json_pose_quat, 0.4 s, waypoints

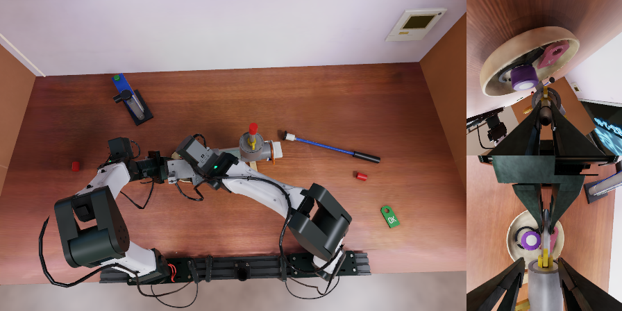R 311 141 115, 38 42 -82, 89 9 45, 41. L 332 190 80, 33 -79 -51, 88 7 46, 14. Camera 37 15 903, 35 0 -94, -4 -100 -1
{"right": {"position": [0.311, 0.141, 0.115], "rotation": [0.013, 0.605, 0.739, 0.296], "gripper": 0.041}, "left": {"position": [0.332, 0.190, 0.080], "rotation": [0.472, 0.665, 0.561, -0.146], "gripper": 0.014}}

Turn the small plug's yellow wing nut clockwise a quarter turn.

{"right": {"position": [0.320, 0.148, 0.105], "rotation": [0.012, 0.605, 0.737, 0.303], "gripper": 0.042}, "left": {"gripper": 0.000}}
